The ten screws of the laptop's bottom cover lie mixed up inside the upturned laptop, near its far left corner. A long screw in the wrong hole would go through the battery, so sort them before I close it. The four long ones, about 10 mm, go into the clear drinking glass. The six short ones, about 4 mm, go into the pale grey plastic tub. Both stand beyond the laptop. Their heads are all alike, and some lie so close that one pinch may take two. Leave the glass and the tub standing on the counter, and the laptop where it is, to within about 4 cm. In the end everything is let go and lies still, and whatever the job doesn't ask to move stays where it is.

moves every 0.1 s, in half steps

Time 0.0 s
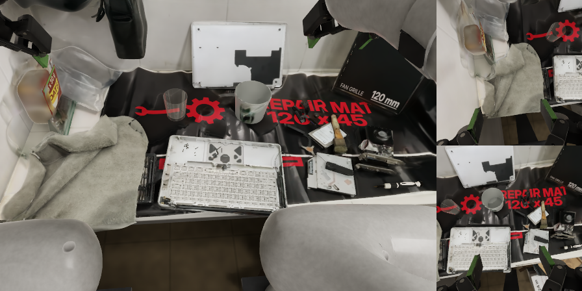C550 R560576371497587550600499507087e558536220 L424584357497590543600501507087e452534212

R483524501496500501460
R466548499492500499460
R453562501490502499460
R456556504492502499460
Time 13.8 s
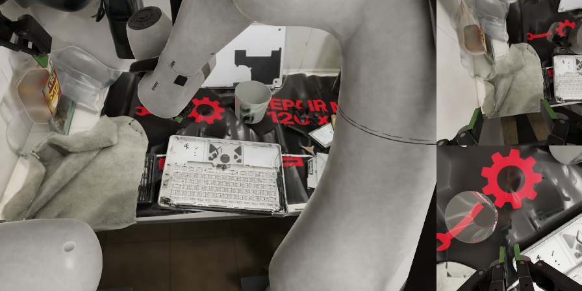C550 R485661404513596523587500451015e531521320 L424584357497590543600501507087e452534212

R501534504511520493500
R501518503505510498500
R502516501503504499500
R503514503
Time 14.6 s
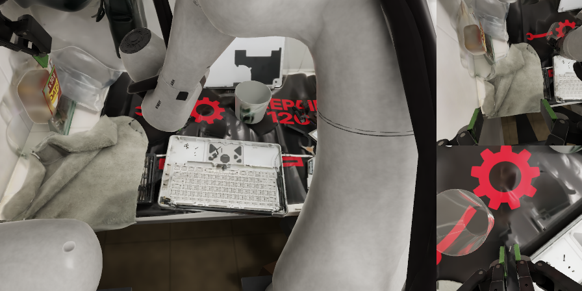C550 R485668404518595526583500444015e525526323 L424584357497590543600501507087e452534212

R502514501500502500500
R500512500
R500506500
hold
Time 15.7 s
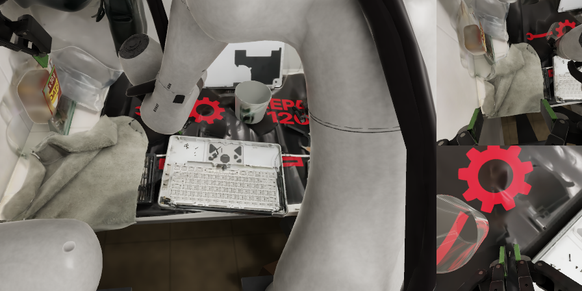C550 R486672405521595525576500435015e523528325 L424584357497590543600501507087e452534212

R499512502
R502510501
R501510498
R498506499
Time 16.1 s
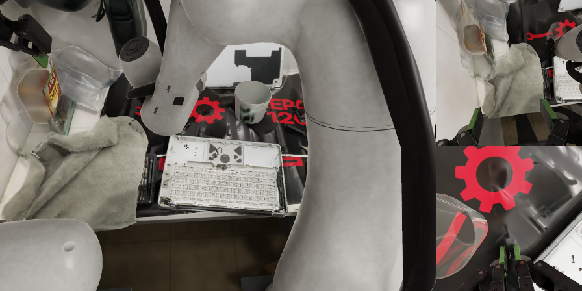C550 R486674405521595524576500435015e522529326 L424584357497590543600501507087e452534212

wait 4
R500506500
R500506500
R500506500
R500506500
R501506498
R501506498
R501506498
R501506498
R501506498
R501504498500500500485
R501504498500500500485
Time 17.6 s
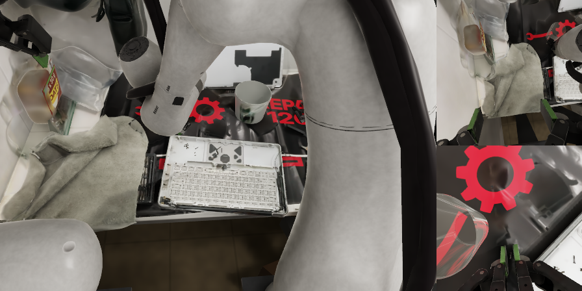C550 R486674405521595525576500435008e522529326 L424584357497590543600501507087e452534212

R501502498500500500487
hold
R501458498
R501414498
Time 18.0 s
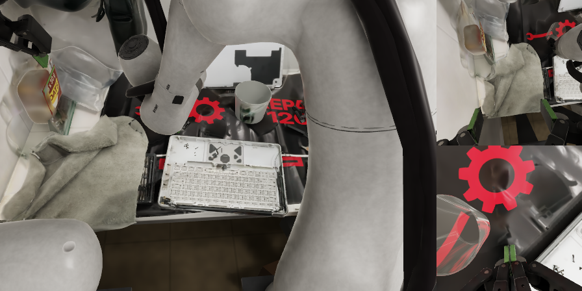C550 R485673405521595525576501435003e522529325 L424584357497590543600501507087e452534212

R504424495
R505472491
R502518494
R499508504
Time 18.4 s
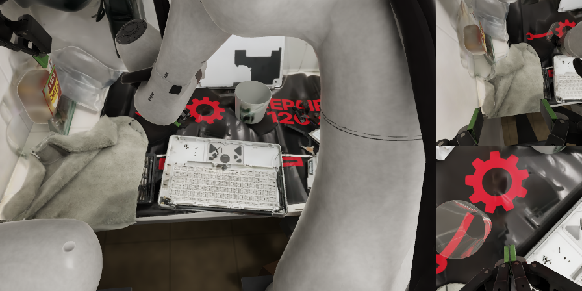C550 R486664405521595524576500435003e526524321 L424584357497590543600501507087e452534212

R501490504
R501496498
hold
hold
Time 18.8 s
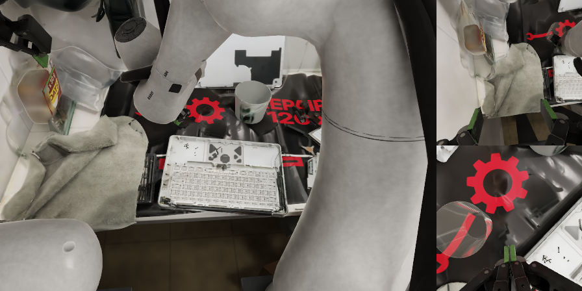C550 R486663405521595525576500435003e527523320 L424584357497590543600501507087e452534212

hold
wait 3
R499468508494490504497
R497438516489480509497
R497418533484476509497
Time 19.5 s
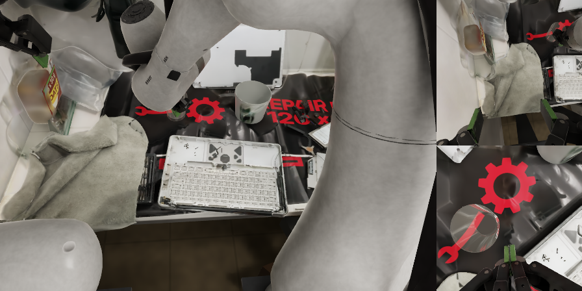C550 R485655408515596522582501443003e530522320 L424584357497590543600501507087e452534212

R496430537485476507497
R486464546482476509497
R488486553482476509497
R491514552483476507497
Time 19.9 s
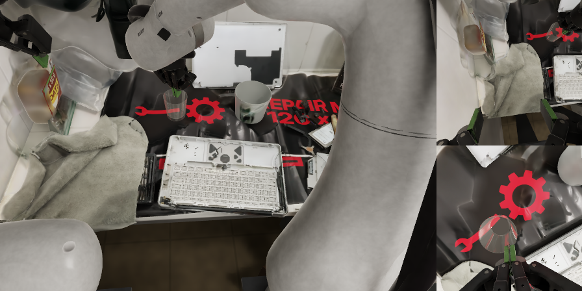C550 R484647416507599514590500456003e534522322 L424584357497590543600501507087e452534212

R488530547483476507497
R490544524484478505497
R496540511487480506497
R496534501490484503497
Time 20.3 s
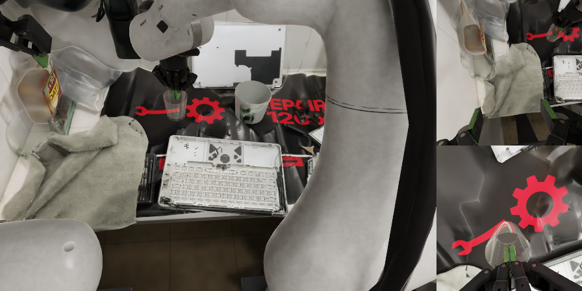C550 R483656423501600504596500472003e533529332 L424584357497590543600501507087e452534212

R496516499495492502497
R497514501496496501497
R499516497
R500518500497496501497
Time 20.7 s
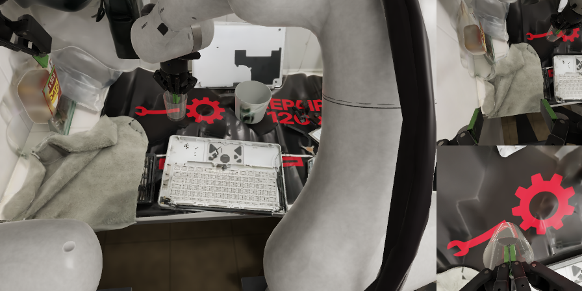C550 R482660423501600501597500475003e533532335 L424584357497590543600501507087e452534212

R497516501
R498512499497496501497
R498514499
R499514502
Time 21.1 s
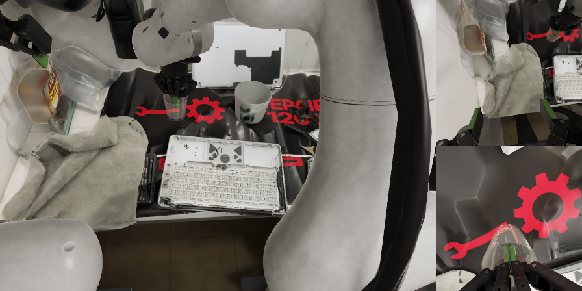C550 R482663423500600500597500477003e533533336 L424584357497590543600501507087e452534212

R500510500
hold
hold
hold
hold
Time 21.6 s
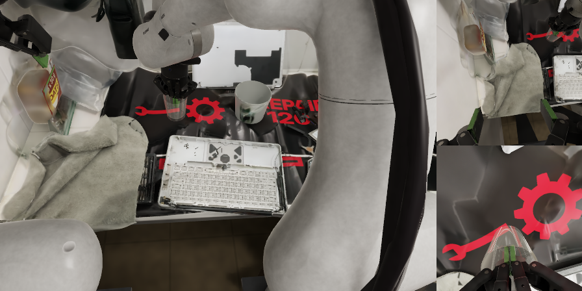C550 R482664423500600500597500477003e533534337 L424584357497590543600501507087e452534212

R500500500498498499514
R500500500498498499510
R500500500500500500509
R500498500
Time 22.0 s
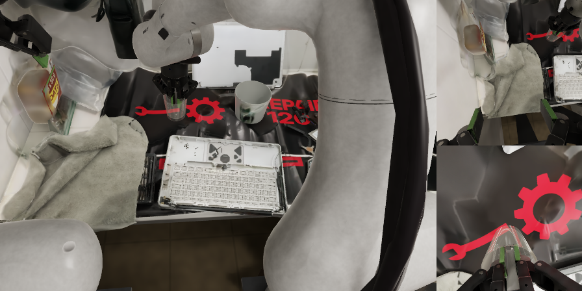C550 R482664423500600500598500478013e533533337 L424584357497590543600501507087e452534212

R501464498497496501500
R501428496496492501500
R507410479494486500500
R513424462494484500500
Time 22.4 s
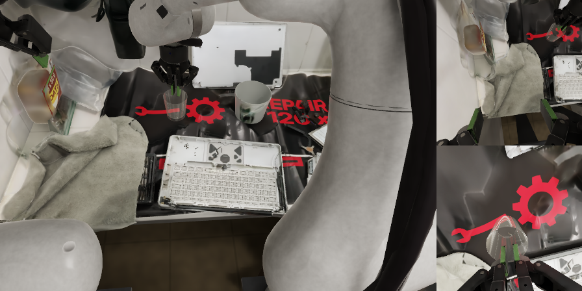C550 R483650421500600497599499485012e535528332 L424584357497590543600501507087e452534212

R521468446493484502500
R527492439493484502500
R526512437493484502500
R521516439496484501500
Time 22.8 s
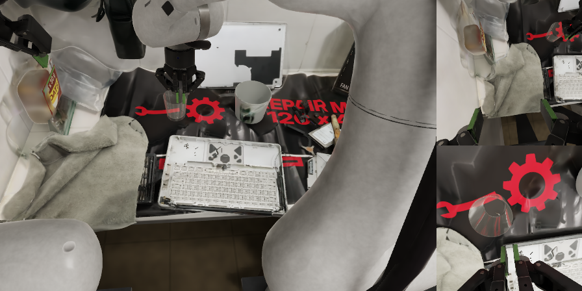C550 R487648410500600493600500495012e538522325 L424584357497590543600501507087e452534212

R520520441496484501500
R522526442496484501500
R523530445494484500500
R523534446494484500500
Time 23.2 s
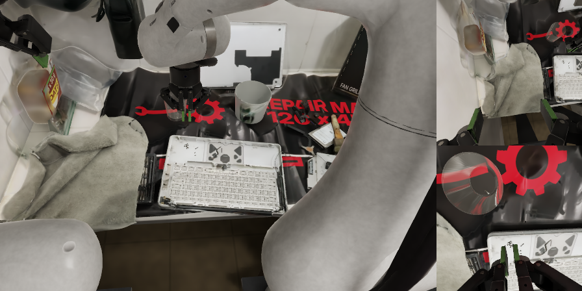C550 R492655397502599488600499509012e540520321 L424584357497590543600501507087e452534212

R519534450496484501500
R520534448496484501500
R519530451496486501500
R515524461496488501500
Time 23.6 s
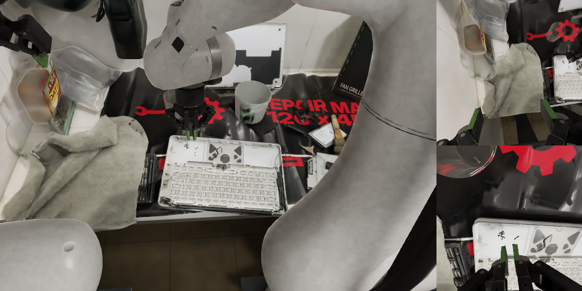C550 R496662386503599485598500520012e540519320 L424584357497590543600501507087e452534212

R512518470496490501500
R506510483498494499500
R505508487
R507508486500496500500
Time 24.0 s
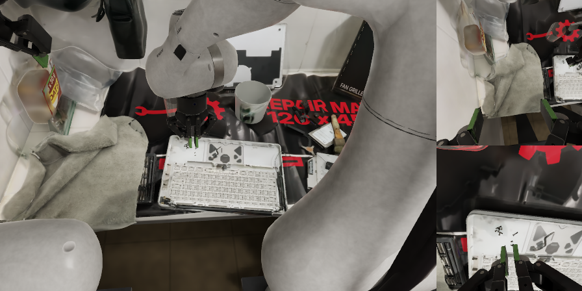C550 R497664382504599483597500523012e540519319 L424584357497590543600501507087e452534212

R508510482
R506508487
R504506489500498500500
R506508489
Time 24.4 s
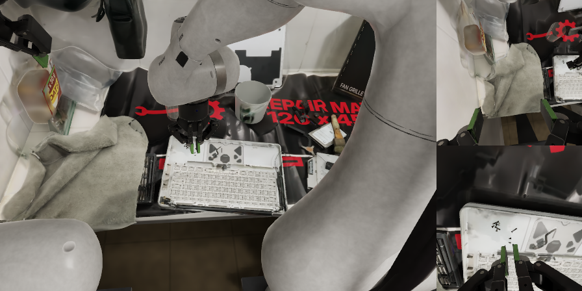C550 R498666379504598483597500525012e541518319 L424584357497590543600501507087e452534212

R506506489498496499500
R505506491
R503502497
hold
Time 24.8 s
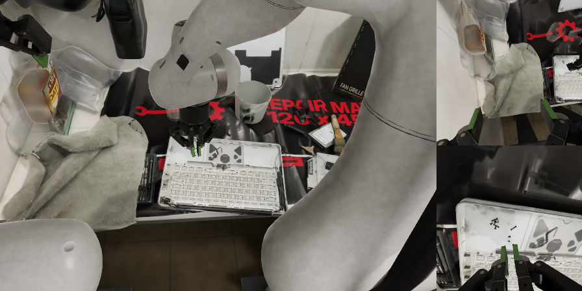C550 R499667378504598482597500526012e540518319 L424584357497590543600501507087e452534212

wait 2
R500510500
R499518502
R499520502
R499514502
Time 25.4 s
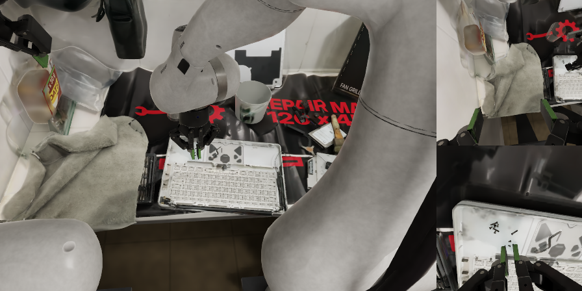C550 R499670378504598482596501526012e540520321 L424584357497590543600501507087e452534212

R499504502
R499504502
R499504502503500499487
R499504502503500499487
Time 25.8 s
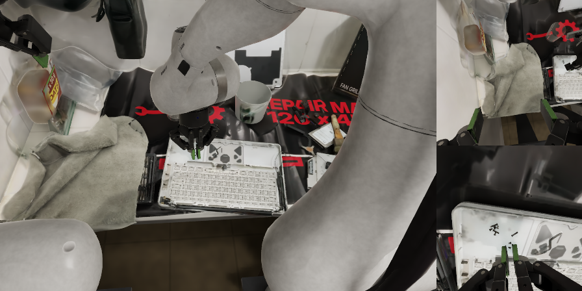C550 R499671378505598483596500527007e540520321 L424584357497590543600501507087e452534212

R500502500500500500489
hold
R503474499
R501450498
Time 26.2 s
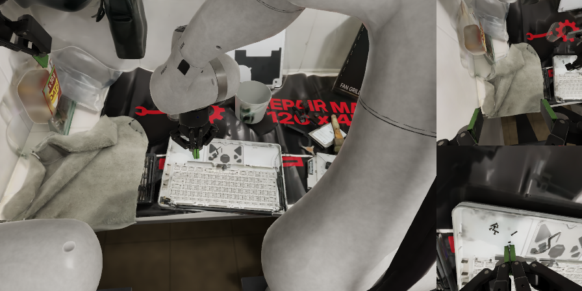C550 R499668378505598483596500526003e540519321 L424584357497590543600501507087e452534212

R500454500
R499484496
R499510496
R497506501
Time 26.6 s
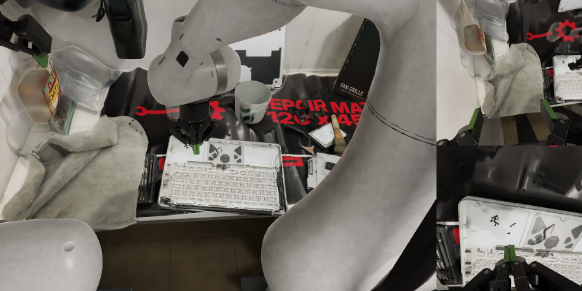C550 R499665378505598482596500526003e541517317 L424584357497590543600501507087e452534212

R499496502
hold
hold
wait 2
R517486518502502501497
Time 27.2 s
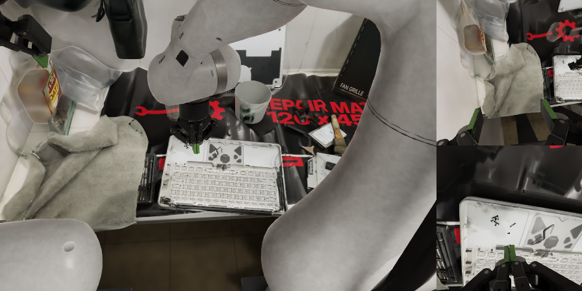C550 R499664378504598483596500526003e541517317 L424584357497590543600501507087e452534212

R533474539504504501497
R544466551504506501497
R539470547502506501497
R534474543504504501497
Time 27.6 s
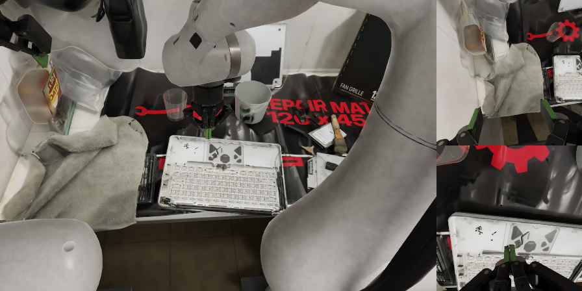C550 R507659387503599485597500523003e544516315 L424584357497590543600501507087e452534212

R537472546504504499497
R541470546504504499497
R539470547502504501497
R541470548504506501497
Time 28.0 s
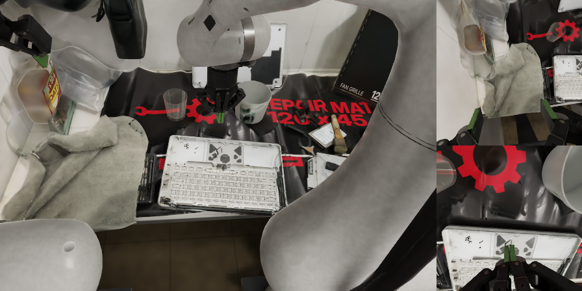C550 R516652398502599489598500519003e546515315 L424584357497590543600501507087e452534212

R541470546504506501497
R540472545504504499497
R537474546502504501497
R540480550502504501497
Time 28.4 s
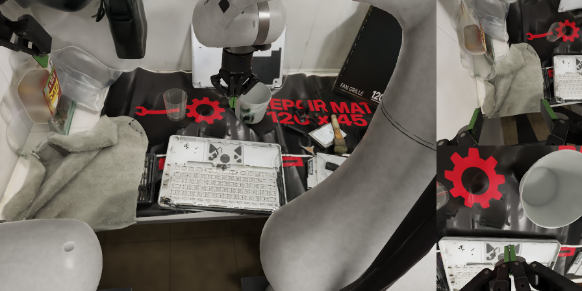C550 R523646406501600492599500516003e548515315 L424584357497590543600501507087e452534212

R543484553502506501497
R543492553504506499497
R541496552
R542508550504504499497
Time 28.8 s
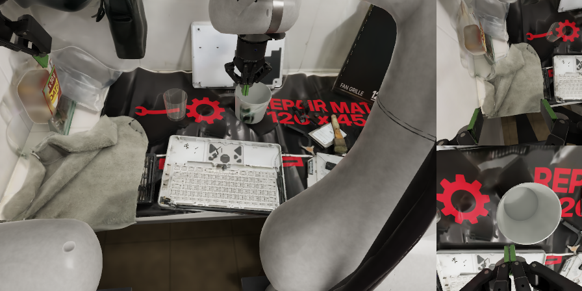C550 R533644418500600494599500511003e551518320 L424584357497590543600501507087e452534212

R543518553504506501497
R534538543504504499497
R524554534504504499497
R512560521504504499497
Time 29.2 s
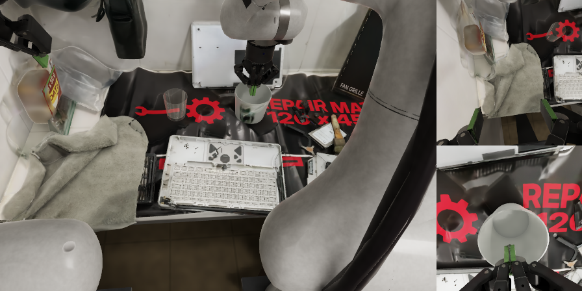C550 R539652425500600497600501508003e552522327 L424584357497590543600501507087e452534212

R509552511
R504540508503504499497
R502522505
R504520506
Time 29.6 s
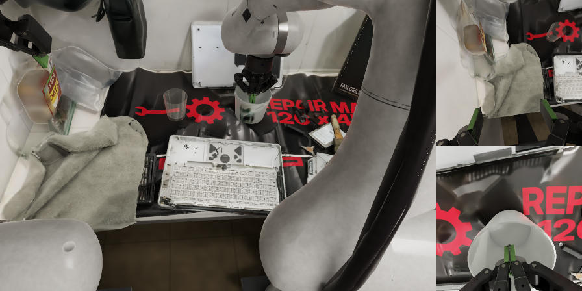C550 R540659426499600498600501506003e552525331 L424584357497590543600501507087e452534212

R505518504
R502524505
R502522505
R502516507
